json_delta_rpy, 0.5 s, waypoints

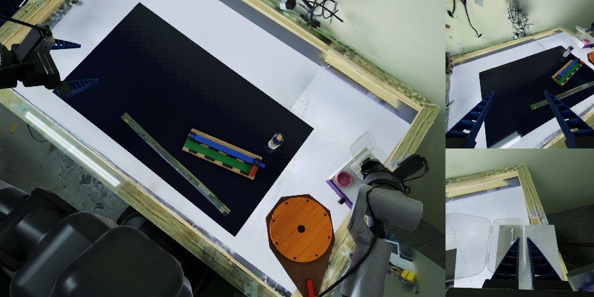R 634 -404 89, 60 -14 -79, -22 -97 0, 15. L 339 404 261, 75 -33 -57, -41 -91 -1, 101. Camera 249 -66 927, 18 9 -98, 60 -80 4

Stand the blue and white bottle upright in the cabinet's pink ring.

{"right": {"position": {"x": -38.4, "y": 10.5, "z": 48.8}, "rotation": {"roll": 0.3, "pitch": 0.1, "yaw": -0.1}, "grip": 0.16}}
